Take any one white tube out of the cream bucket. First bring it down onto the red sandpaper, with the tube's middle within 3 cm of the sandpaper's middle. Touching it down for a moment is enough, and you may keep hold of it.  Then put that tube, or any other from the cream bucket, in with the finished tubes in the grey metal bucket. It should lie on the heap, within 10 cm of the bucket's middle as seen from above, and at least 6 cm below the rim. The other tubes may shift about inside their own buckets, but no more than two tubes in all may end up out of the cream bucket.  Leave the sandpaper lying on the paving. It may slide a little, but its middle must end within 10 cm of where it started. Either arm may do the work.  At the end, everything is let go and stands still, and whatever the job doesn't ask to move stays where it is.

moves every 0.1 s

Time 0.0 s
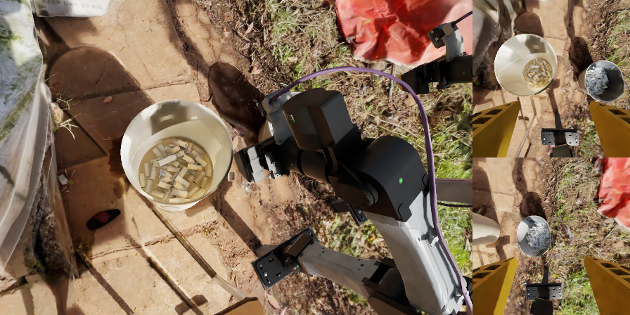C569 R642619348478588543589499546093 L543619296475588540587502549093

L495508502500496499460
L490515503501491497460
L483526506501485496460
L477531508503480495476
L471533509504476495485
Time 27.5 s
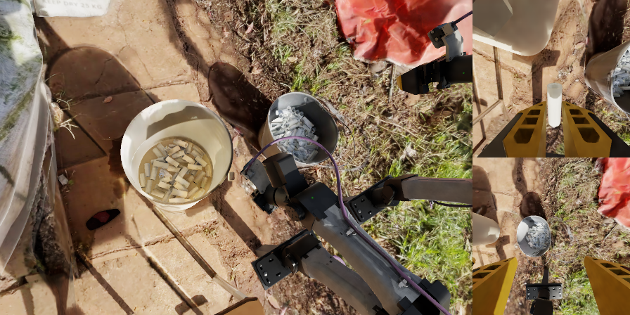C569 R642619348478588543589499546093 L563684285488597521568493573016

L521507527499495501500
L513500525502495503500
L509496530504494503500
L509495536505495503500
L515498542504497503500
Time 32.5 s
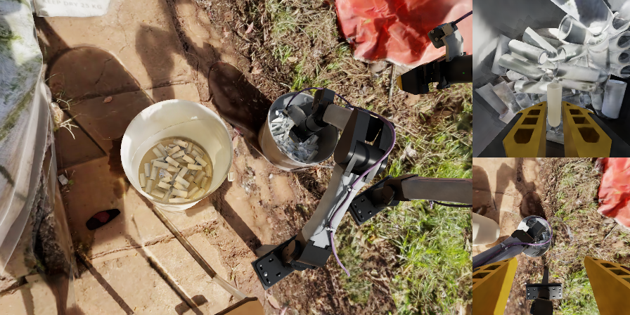C569 R642619348478588543589499546093 L615729346500600507576496565016

L504498501
L504498501
L503498501
L503498501
L503499501
L503498501
L503499501
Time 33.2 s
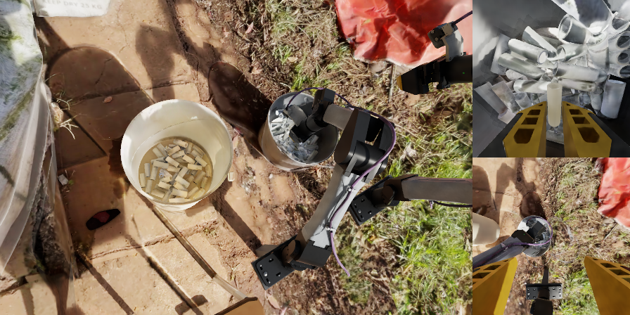C569 R642619348478588543589499546093 L615729346500600507575495566016

L502499501
hold
hold
hold
L500499500500501499518
L500499500500501499518
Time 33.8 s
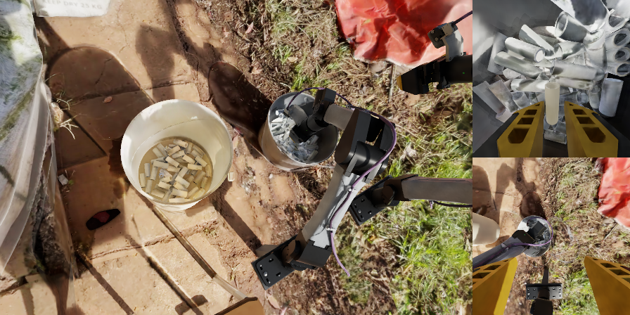C569 R642619348478588543589499546093 L616729346501600507576495565028

L499499500500501500510
L498499500
L497499499
L497499500
L497489499
L497479499
L497460500
L497440500
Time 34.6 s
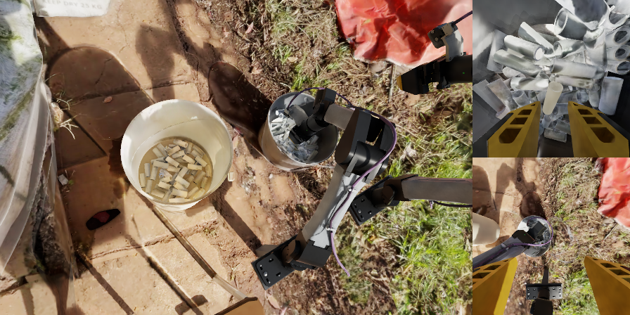C569 R642619348478588543589499546093 L616728346501600506576495565033

L497419502
L498428504
L497426501
L495436493
L493438488496500502500
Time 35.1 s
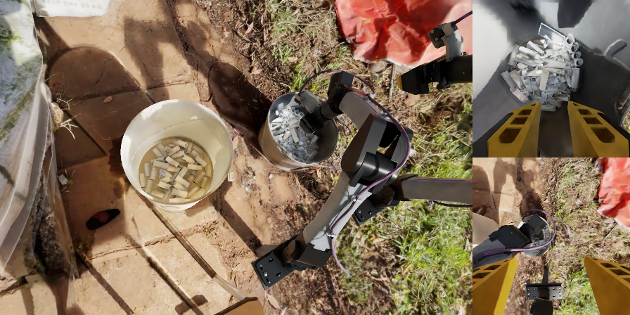C569 R642619348478588543589499546093 L617706349502600509576493565033

L494450490497500501500
L494462491
L494474490
L493480490
L494480493
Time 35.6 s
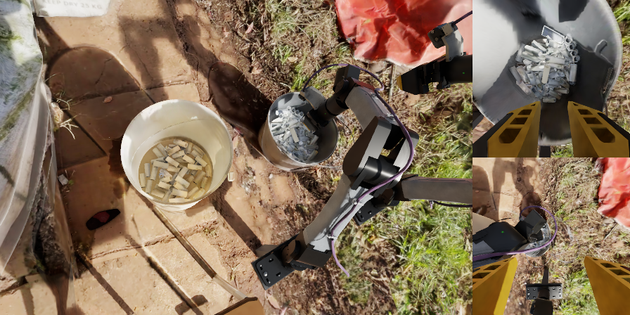C569 R642619348478588543589499546093 L617700348502600506576494565033

L494480495
L494480495
L494480496
L495481497
L495484497
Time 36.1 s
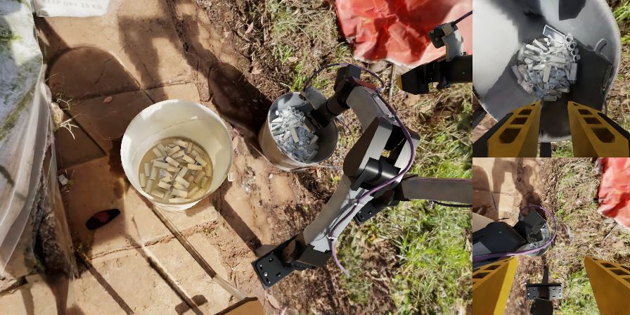C569 R642619348478588543589499546093 L617699348502600506576495565033

L495485498
L495485498
L495485498
L495485498
L495485498
L495485498
L495485498
L495485498
L495487498
L497492498
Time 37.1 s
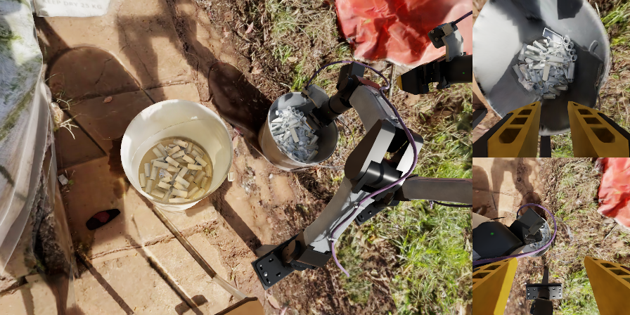C569 R642619348478588543589499546093 L617695348502600508576493565033

L497499497
L497503497
L498504497
L498504498
L498504498
L498504498
L498504498
L498504498
L498504498
L498504498
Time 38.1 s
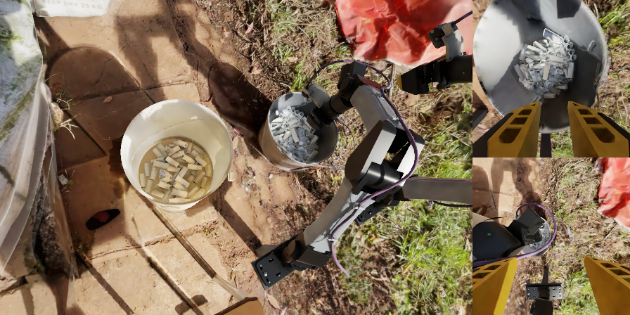C569 R642619348478588543589499546093 L617694347502600508576493565033

L498504498
L498504498
L498503498
L499503498
L499503498
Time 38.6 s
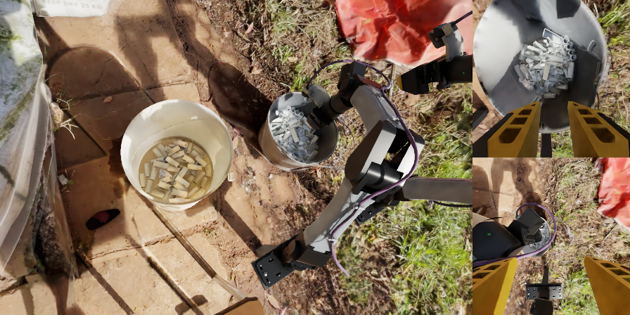C569 R642619348478588543589499546093 L617694347502600508576493564033

done
